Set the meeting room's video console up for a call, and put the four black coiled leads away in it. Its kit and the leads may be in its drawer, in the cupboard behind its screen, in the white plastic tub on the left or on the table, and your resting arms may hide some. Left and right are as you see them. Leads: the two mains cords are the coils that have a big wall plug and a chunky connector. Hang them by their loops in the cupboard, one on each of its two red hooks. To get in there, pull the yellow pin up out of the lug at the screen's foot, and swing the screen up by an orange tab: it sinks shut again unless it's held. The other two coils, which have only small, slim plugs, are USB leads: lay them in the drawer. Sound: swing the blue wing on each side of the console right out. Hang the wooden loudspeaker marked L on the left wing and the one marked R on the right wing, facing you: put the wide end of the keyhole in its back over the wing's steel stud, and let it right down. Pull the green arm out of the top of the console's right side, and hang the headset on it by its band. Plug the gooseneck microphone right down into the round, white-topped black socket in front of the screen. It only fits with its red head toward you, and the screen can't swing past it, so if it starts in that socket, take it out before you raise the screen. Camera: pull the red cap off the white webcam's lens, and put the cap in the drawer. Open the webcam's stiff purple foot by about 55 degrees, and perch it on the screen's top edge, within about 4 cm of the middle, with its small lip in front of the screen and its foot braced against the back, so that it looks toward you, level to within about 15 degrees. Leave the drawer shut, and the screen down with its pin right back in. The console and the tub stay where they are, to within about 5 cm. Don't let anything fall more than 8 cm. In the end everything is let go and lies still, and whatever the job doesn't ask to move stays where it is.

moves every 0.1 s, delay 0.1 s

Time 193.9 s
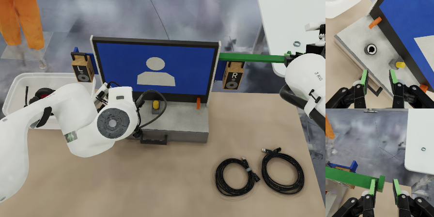C555 R603673423486558580598500517030e589622261 L471711393500580560560452564041e396624270

L474500508493486491500
L474500508493485491500
L475500507493485492500
L476499507492485493500
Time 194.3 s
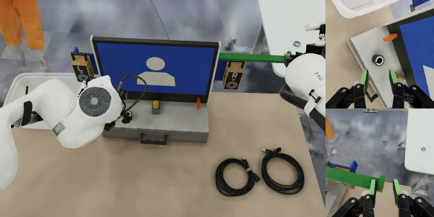C555 R603673423486558580598500517030e589622261 L460711396500586550538453580041e394624270

L475499508493485493500
L476501509493485493500
L476502509493484494500
L476501509492484494500
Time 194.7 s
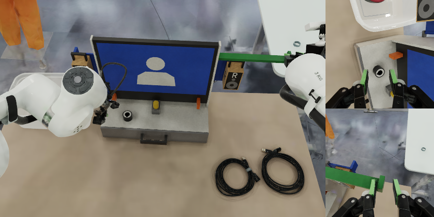C555 R603673423486558580598500517030e589622261 L449711400499591541513460591041e393624272

L476499510493484495500
L475500510493484495500
L475501509493484496500
L476501509493483496500
